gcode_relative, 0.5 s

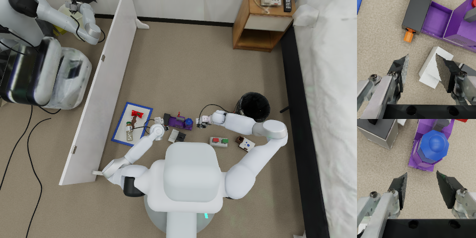R 440 -110 187, 12 41 -91, 99 5 15, 43. L 396 154 168, 34 -8 -94, 15 -98 13, 42. Camera 29 30 1491, 32 1 -95, 5 -100 0

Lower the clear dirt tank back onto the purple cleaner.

T1 G91 G1 X-55.9 Y-125.5 Z-0.6 A-17.8 B-5.3 C14.7 S44.3
T2 G91 G1 X-17.2 Y-42.6 Z39.9 A-6.7 B20.4 C22.7 S101.0
